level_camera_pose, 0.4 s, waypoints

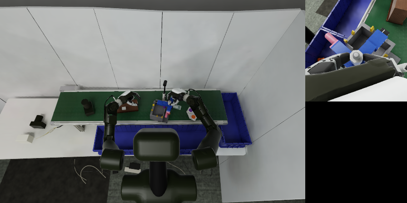R 100 1083 622, -55 78 -29, -42 4 90, 22, tips -5 126 170, -7 167 176, -15 118 112, -34 121 109, -54 124 107. L -129 1075 629, 82 53 -21, 25 1 97, 40, tips 6 123 169, 8 183 172, 20 125 109, 38 127 108, 58 129 106. Camera 1270, -2 86 51, 100 2 0
R525771406445578471458504590022t500500500i500500500m500500500r500500500l500500500 L468769407582553479525501597040t500500500i500500500m500500500r500500500l500500500

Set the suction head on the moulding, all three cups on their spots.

R515769406444577470455502589000 L468769407582553479525501597046i500499500
